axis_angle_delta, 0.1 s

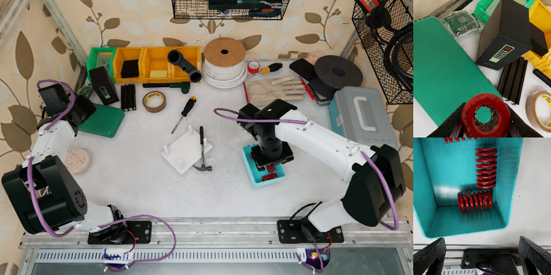R 182 -186 124, -7 -21 -98, 26 -95 19, 61. L 398 438 162, 75 15 -65, 48 -80 37, 30. Camera -114 -4 840, 49 3 -87, 0 -100 -4

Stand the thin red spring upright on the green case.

right position: -0.3 -0.5 -2.4; rotation: -0.95 0.32 0.03 3.1; gripper: 6.1
left position: 2.6 8.2 -1.0; rotation: 0.81 0.58 0.10 20.7; gripper: 1.9
